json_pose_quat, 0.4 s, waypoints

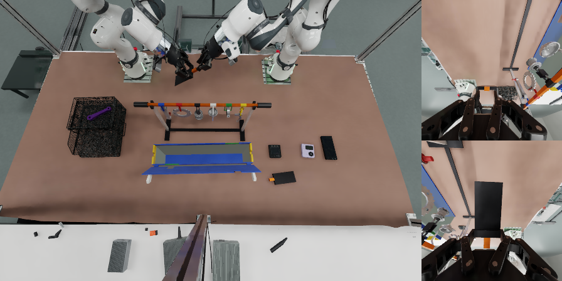R 256 -77 322, 1 58 -81, -100 0 -1, 67. L 257 -34 373, -1 -58 -81, 100 -1 0, 39. Camera 868 27 1050, -31 0 -95, -1 100 0
{"right": {"position": [0.256, -0.077, 0.322], "rotation": [0.220, -0.676, 0.671, 0.213], "gripper": 0.067}, "left": {"position": [0.257, -0.034, 0.373], "rotation": [0.215, 0.677, 0.669, -0.218], "gripper": 0.039}}

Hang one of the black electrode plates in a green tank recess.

{"right": {"rotation": [0.220, -0.676, 0.670, 0.213], "gripper": 0.027}, "left": {"position": [0.256, -0.048, 0.354], "rotation": [0.216, 0.677, 0.669, -0.216]}}
